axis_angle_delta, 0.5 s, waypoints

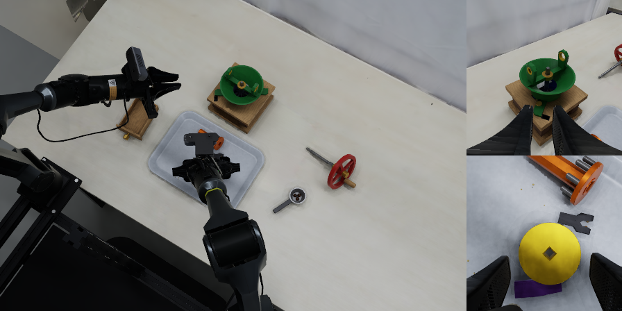R 252 -13 44, 27 20 -94, 59 -81 0, 65. L 348 137 209, 71 -60 -38, -65 -76 -1, 17. Camera -31 -272 1307, 26 17 -95, 54 -84 0

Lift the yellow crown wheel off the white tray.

right position: 1.0 0.7 -2.6; rotation: 0.55 -0.83 -0.03 0.7; gripper: 6.5
left gripper: 1.8
